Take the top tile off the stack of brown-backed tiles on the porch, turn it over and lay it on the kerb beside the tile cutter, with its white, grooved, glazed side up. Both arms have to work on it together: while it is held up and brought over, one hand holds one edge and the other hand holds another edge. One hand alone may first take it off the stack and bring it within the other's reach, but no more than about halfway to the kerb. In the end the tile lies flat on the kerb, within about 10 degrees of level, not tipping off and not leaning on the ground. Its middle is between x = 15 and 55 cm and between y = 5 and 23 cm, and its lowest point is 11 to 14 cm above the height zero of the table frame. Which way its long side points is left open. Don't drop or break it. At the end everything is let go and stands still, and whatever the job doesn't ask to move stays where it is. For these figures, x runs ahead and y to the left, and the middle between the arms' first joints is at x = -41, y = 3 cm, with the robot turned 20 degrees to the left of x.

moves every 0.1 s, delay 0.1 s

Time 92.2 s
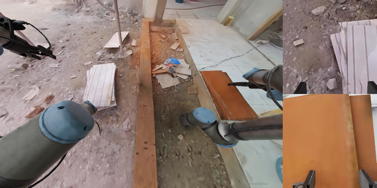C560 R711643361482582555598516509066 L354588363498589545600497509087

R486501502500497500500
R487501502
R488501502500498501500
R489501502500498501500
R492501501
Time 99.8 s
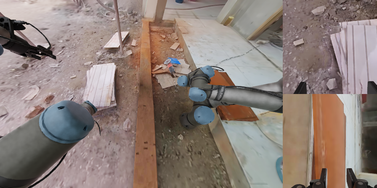C560 R648634354594527520527404502032 L354588363498589545600497509087

R506515496499510483500
R507515496499510483500
R514516494499509485500
R519517493500508487500
R523513493500504493500
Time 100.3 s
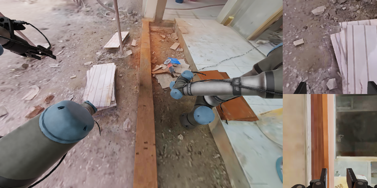C560 R652641352600502505502400501032 L354588363498589545600497509087

R523509493500501497500
R520504495
R518502495
R513500497
R510499497
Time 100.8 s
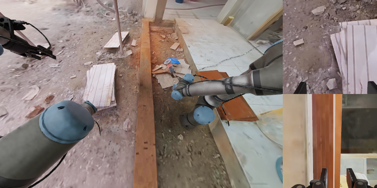C560 R661644350600500504500400501032 L354588363498589545600497509087

R505499499
R502500499
R500500500500500500468
R500500500500500500468
R500500500500500500469
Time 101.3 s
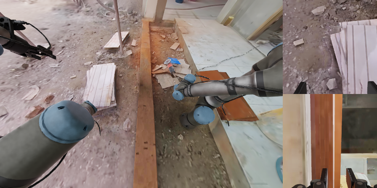C560 R662644349600500504500400501015 L354588363498589545600497509087

R500500500500500500484
R500500500500500500492
R500500500500500500492
R500500500500500500492
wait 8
R498496505500499502492 L505500500501501500460
R496493510500497504492 L510499500501503499460
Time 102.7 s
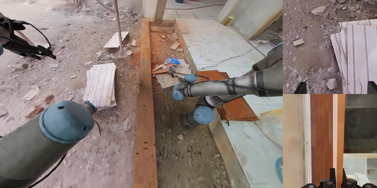C560 R662643349600500504500400501009 L354588362498589546600497509086

R492486519500495507492 L520499500502505498460
R490483523500493508491 L525498500503507498475
R486476531499491512491 L534497500505509497491
R484473534499489513492 L539498500505510497500
R481470535499488515491 L543498500505511496500
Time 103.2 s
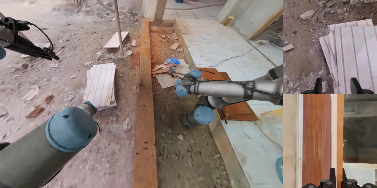C560 R657635361598515516515401503009 L366587362507586550600493497045

R481471532498488515491 L543498500505511496500
R479471527497489516491 L542497500505511496500
R479471524497490516492 L543498500505511496500
R478471519497490515491 L543498500505511497500
R477472518497490516492 L543498500506512496500
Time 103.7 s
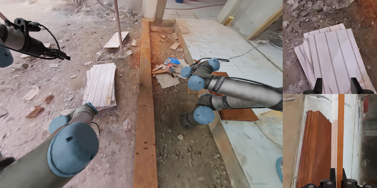C560 R648622372587539530537408512009 L386586363521581554597488479045

R476472514496490516491 L543497500506511496500
R476473511495491516492 L542498500506511496500
R475473509494491515492 L543498500505511497500
R474474509493491515492 L542498500505512497500
R472474508493491515491 L543497500505512496500
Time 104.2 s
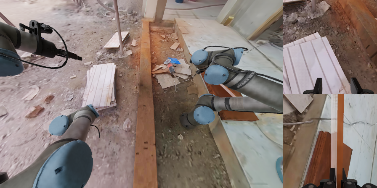C560 R637610377570562537556421526009 L405584362536575556591486461045

R471473507493491515491 L542498500505511496500
R468470507493492515491 L542499500505511496500
R467466508494492515491 L542499500505511496500
R466461510497498514491 L542499500506511496500
R468458511500503514491 L543498500506511496500
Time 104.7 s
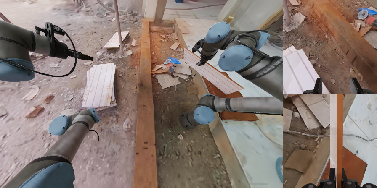C560 R622597380548580537568440541009 L425583363550567555582485444045

R475460511504510511491 L543499500505511496500
R482465509507513509491 L543499500505512496500
R489471506509516506491 L542500500505511496500
R491474505509516506491 L542499500505511496500
R494479503508516505491 L542499500505511496500
